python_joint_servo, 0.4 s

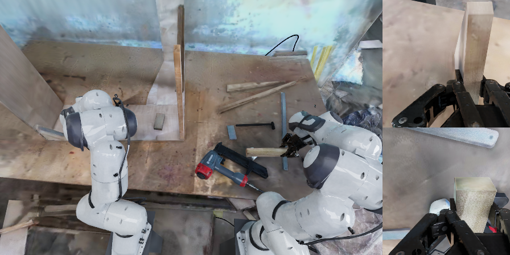R joints -71 6 44 -138 15 132 -135, 421 -457 122, -4 31 -95, -99 -11 1, 44. L joints -9 31 41 -120 -10 110 23, 340 556 67, -56 -14 -82, -26 97 1, 23. Camera -116 17 1141, 54 3 -84, 8 -100 1
right.servo_j([-1.231, 0.109, 0.769, -2.411, 0.261, 2.301, -2.362])
right.gripper.move(0.044)
left.servo_j([-0.156, 0.545, 0.724, -2.097, -0.175, 1.919, 0.410])
left.gripper.move(0.023)

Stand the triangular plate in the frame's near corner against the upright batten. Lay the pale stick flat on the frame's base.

right.servo_j([-1.214, 0.113, 0.784, -2.406, 0.268, 2.306, -2.334])
right.gripper.move(0.004)
left.gripper.move(0.000)
